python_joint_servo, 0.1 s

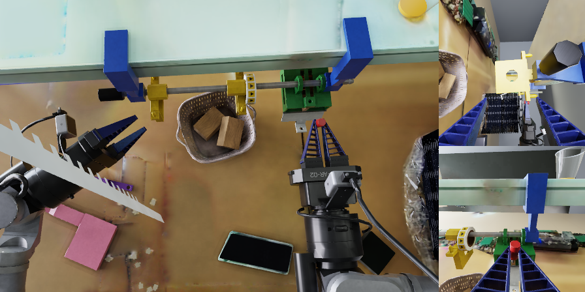R joints -36 -66 64 -147 45 83 1, 434 -180 355, 100 6 7, 6 -100 0, 14. L joints -8 38 5 -98 122 49 80, 456 171 284, 64 -77 0, 0 0 100, 76. Camera 253 2 924, 24 0 -97, 0 -100 0
right.servo_j([-0.626, -1.148, 1.114, -2.569, 0.777, 1.440, 0.025])
right.gripper.move(0.014)
left.servo_j([-0.132, 0.668, 0.095, -1.709, 2.130, 0.864, 1.404])
left.gripper.move(0.076)

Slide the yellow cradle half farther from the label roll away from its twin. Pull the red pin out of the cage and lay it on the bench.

right.gripper.move(0.000)
left.servo_j([-0.118, 0.673, 0.107, -1.718, 2.136, 0.873, 1.407])
